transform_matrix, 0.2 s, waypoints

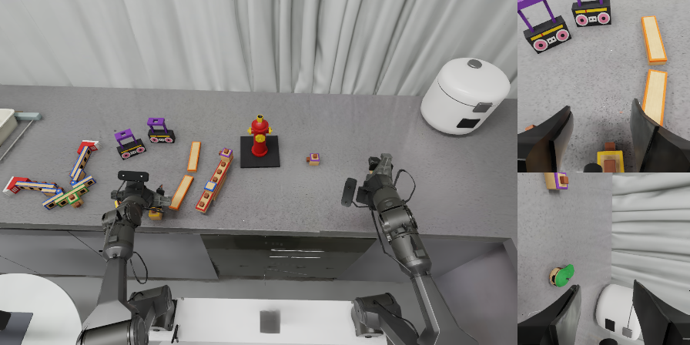R 316 -285 204, 90 -7 -43, 44 1 90, 50. L 292 344 98, 74 9 -67, -1 -99 -15, 57. Camera -145 11 870, 55 1 -83, 3 -100 0
right matrix: 0.061 0.436 0.898 0.316 0.997 0.006 -0.071 -0.285 -0.036 0.900 -0.434 0.204; gripper: 0.050
left matrix: 0.672 -0.012 0.741 0.292 -0.123 -0.988 0.095 0.344 0.731 -0.155 -0.665 0.098; gripper: 0.057

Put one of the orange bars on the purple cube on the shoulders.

right matrix: 0.069 0.450 0.891 0.321 0.994 0.040 -0.097 -0.289 -0.079 0.892 -0.444 0.199; gripper: 0.051
left matrix: 0.716 -0.134 0.685 0.282 -0.173 -0.985 -0.012 0.311 0.676 -0.110 -0.728 0.080; gripper: 0.058
